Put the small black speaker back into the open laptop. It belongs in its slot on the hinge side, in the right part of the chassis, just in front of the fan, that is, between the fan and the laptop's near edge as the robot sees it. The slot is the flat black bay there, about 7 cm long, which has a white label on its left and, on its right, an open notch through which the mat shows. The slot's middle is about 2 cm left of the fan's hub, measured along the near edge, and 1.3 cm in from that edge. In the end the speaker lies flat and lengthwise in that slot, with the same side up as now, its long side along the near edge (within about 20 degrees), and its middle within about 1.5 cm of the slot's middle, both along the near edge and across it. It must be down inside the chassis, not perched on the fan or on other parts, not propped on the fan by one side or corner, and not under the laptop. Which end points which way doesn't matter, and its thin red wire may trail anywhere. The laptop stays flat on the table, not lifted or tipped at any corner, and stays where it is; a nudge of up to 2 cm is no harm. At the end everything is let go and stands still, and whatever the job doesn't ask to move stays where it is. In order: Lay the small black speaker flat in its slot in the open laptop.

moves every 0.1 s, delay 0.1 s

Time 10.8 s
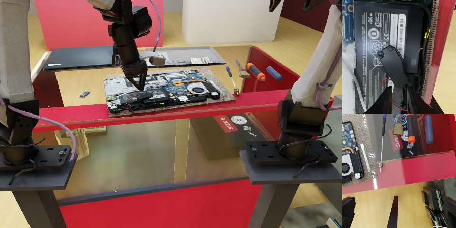C533 R582532429499588548600500502090 L480589421524597505535496406014

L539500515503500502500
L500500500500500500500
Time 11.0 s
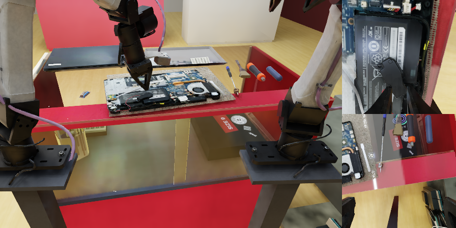C533 R582532429499588548600500502090 L485589423524597505535497406014

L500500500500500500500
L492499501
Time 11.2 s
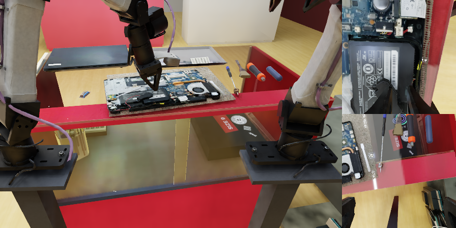C533 R582532429499588548600500502090 L487591420523597502533494406014

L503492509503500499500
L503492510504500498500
